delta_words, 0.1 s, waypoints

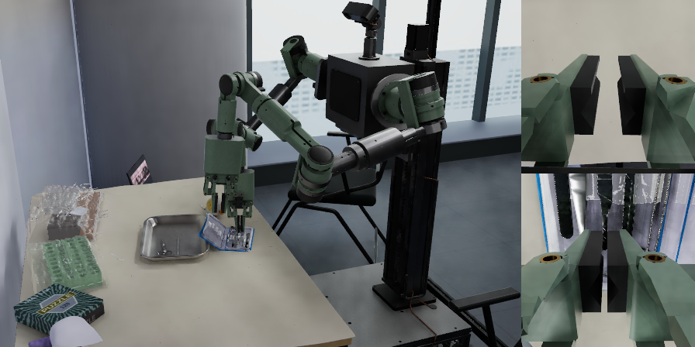R -67 829 1762, 1 100 0, -100 1 3, 3. L -111 623 1448, -10 100 1, 99 9 13, 12. Camera 858, 0 34 94, 100 0 0

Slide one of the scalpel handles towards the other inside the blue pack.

R right 1 down 3 near 1 tipleft 1 open 9 L right 1 down 5 away 4 tipaway 1 tipright 1 open 2
